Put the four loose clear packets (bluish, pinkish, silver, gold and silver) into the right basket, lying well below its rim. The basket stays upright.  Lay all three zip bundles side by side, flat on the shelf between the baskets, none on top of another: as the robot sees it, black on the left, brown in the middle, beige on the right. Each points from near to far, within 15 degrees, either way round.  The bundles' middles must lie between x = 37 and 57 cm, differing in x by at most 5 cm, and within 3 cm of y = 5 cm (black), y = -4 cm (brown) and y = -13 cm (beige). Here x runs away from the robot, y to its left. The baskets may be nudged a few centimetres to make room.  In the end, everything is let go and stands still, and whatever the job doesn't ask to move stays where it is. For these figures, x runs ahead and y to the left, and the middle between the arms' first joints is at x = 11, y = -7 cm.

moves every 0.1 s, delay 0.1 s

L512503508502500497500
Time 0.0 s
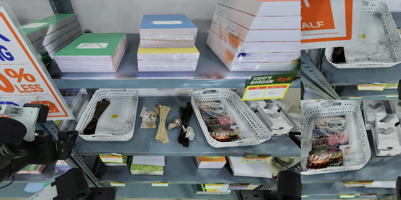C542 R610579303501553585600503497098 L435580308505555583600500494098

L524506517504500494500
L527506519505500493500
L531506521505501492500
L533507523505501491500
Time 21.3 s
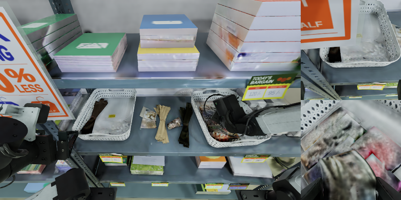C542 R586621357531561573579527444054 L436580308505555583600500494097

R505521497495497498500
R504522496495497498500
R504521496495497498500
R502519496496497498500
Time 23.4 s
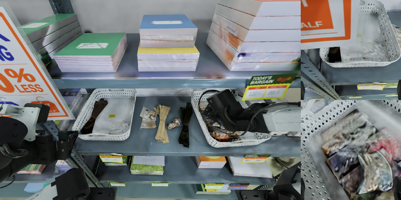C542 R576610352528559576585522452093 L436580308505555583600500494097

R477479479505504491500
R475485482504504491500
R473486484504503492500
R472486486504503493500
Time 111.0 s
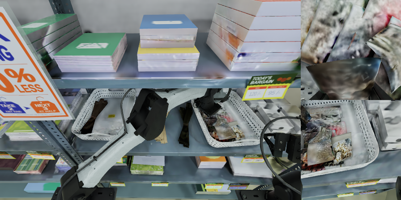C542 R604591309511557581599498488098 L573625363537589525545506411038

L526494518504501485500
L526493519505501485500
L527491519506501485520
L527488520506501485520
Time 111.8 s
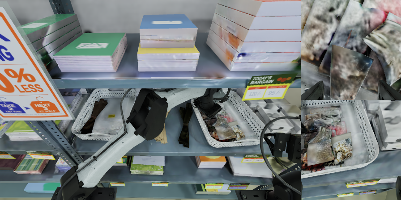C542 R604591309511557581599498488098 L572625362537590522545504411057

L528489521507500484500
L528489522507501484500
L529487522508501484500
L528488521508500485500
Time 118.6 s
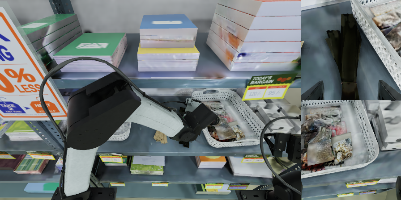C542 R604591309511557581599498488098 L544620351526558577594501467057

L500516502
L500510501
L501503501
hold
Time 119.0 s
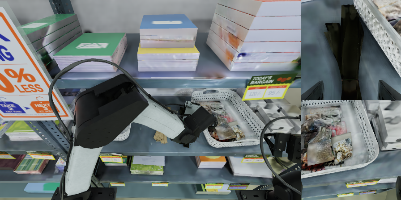C542 R604591309511557581599498488098 L544624351525560576595502468057

hold
hold
hold
L502507505499499500500
L504513510499499499500
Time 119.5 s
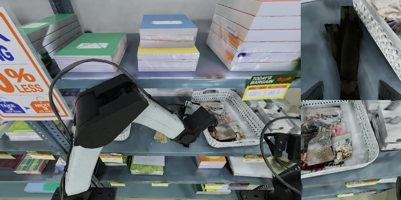C542 R604591309511557581599498488098 L544624351525560576595501468057

L505519512498498499500
L508518512
L510514509500500498500
L512510507501501497500
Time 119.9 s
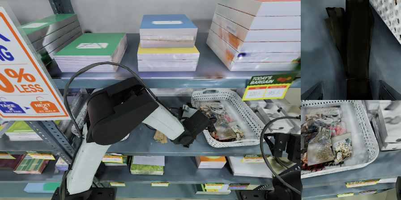C542 R604591309511557581599498488098 L543634354522563575595504469057

L511503505501501497500
L509500504
L507500503
L506500503
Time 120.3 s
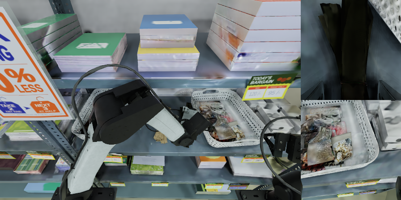C542 R604591309511557581599498488098 L544636354523562575595501470057

L505500502500501501460
L505500502500501501460
L505500501500501501462
L504500501500501501473
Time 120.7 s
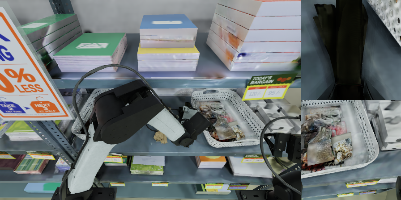C542 R604591309511557581599498488098 L545636355524561575595500470028

L501500500500501501473
L500500499500501501473
hold
hold
L499489499499497501490
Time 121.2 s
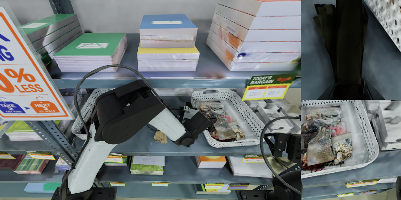C542 R604591309511557581599498488098 L546636355524561575595500469028

L497478499498493500490
L496469499498490499490
L493460500499487497490
L492463500501489496490
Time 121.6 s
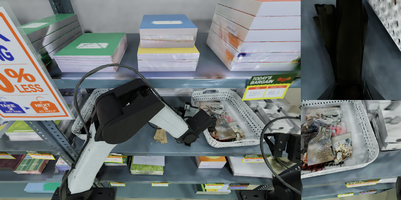C542 R604591309511557581599498488098 L545635355520565573596502472028

L493465500503491496490
L496467501504494495490
L499468502505495495490
L502467502506496494490
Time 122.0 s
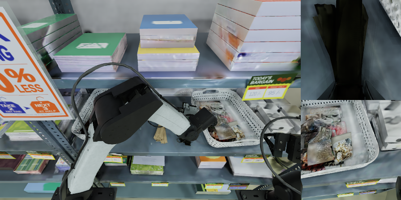C542 R604591309511557581599498488098 L543634355515568572597503477028

L502466503506496494490
L503469503506497494490
L503476502504498495490
L502488501502499497490
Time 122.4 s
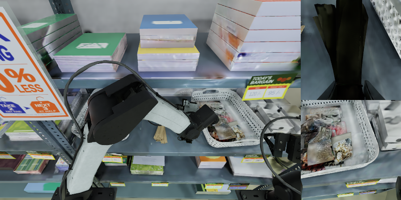C542 R604591309511557581599498488098 L543627355515565575598500480028

L501498500
L500503500
L500503499
L500503499
L500503499
L500503499
L500503499
L500503499
L500503499
L500503500
L500503500
L500503499
L500503499
L500503500
L500502500
L500503500
L496486494504500499490
L491470488509500497490
L476470486510500498490
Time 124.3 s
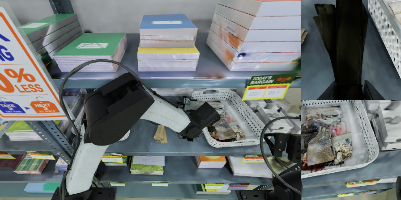C542 R604591309511557581599498488098 L543625355516563576598499481028

L466470490510499497490
L465476498509498497490
L462487504506498499490
L459494507504499501490
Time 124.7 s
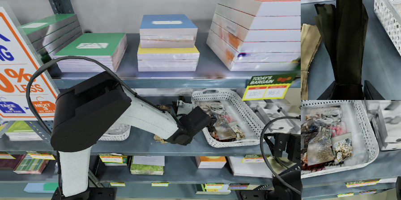C542 R604591309511557581599498488098 L534620349518559579598499478028

L456497510503499501490
L456497512502499501490
L460497512502500500490
L467497510
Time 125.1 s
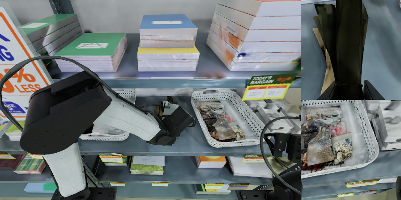C542 R604591309511557581599498488098 L519621351513559579598503481028

L467500511501501500490
L466501512501502500490
L474499511
L474503513501501500490
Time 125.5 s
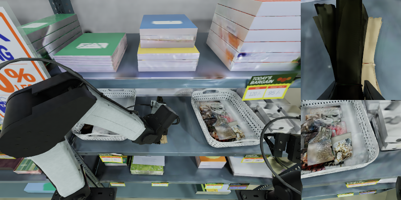C542 R604591309511557581599498488098 L507624353510561579598506483028

L477504515501501500490
L482504512
L483508511
L490510509502501499490
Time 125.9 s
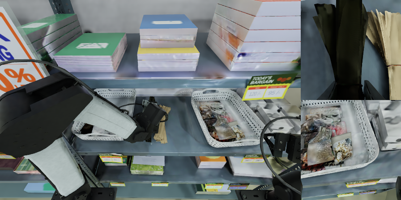C542 R604591309511557581599498488098 L498626357508562578598508484028

L491512509
L493516507
L496519503
L498518501
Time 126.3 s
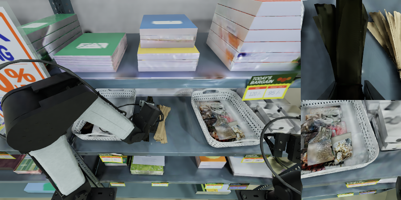C542 R604591309511557581599498488098 L496629359508560579599507484028

L499514501
L498511500500500500490
L495511499499500501490
L494511498
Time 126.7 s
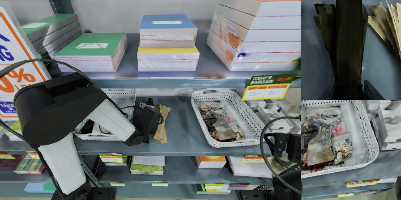C542 R604591309511557581599498488098 L496632359509560579598507484028

L495510498
L495509499
L496508499
L496508499
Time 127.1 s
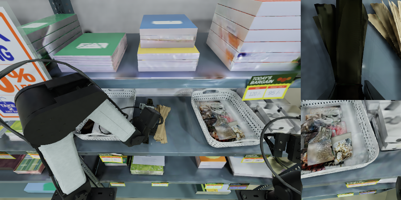C542 R604591309511557581599498488098 L496632359508561579598507484028

L496508499
L496507500
L498502501500500500526
L500496502501500499526
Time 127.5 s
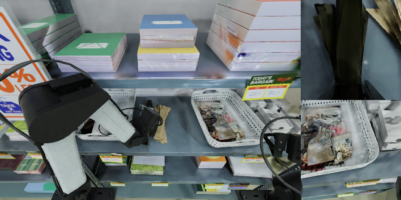C542 R604591309511557581599498488098 L495634358508561579598508484029

L501495501501501499523
L501497501
L501497500
L500498500
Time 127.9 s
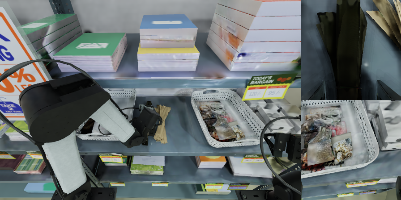C542 R604591309511557581599498488098 L495634359508561579598508484053

L500498500
L500498499
L500498499
L500498499
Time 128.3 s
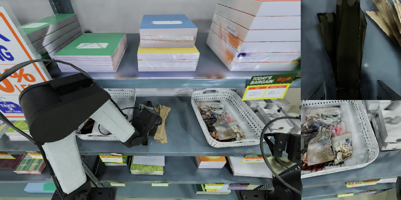C542 R604591309511557581599498488098 L495634359508561579598508484053

L500497500
L500497500
L500497500
L500497500
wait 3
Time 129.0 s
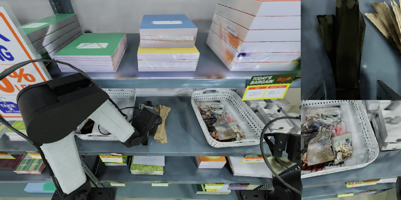C542 R604591309511557581599498488098 L495633359509560579598507483053

L499502499
L499502499
hold
L497494497496499503500
L495486494494499506500
L497468495495498504500
L502453500498497502500
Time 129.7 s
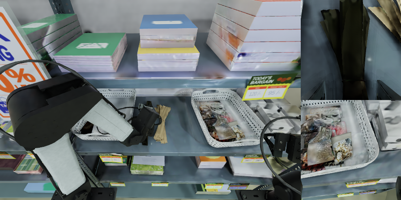C542 R604591309511557581599498488098 L493631357507564577598510483053

L521451499502498498512
L536456497505498495512
L542483491504499494506
L537501491503499493500
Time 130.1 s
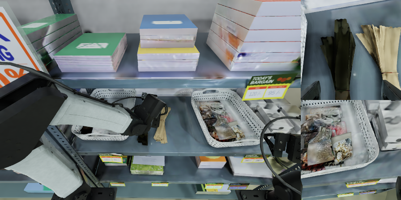C542 R604591309511557581599498488098 L501616357511561579598507481064

L528514495502497493500
L525516499502497492500
L523509502504497491500
L520505504504497492500
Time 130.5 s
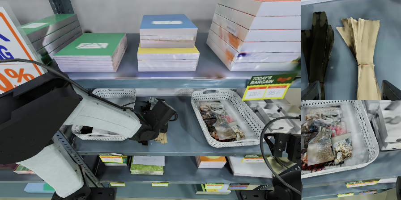C542 R604591309511557581599498488098 L508620353514562577598503479064

L517507504503498494500
L514509504502498496500
L514509504502498496500
L514508503502498496500
